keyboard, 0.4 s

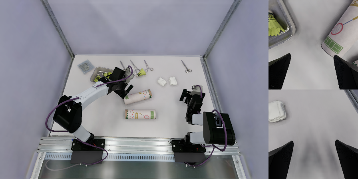R 384 893 497, 25 28 93, 97 -4 -25, 84. L -97 844 507, 26 83 50, 73 17 -66, 84. Camera 963, -1 86 52, 100 1 0

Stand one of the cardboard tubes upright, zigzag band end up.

L> d53 f1 s1 k8 e11 j9
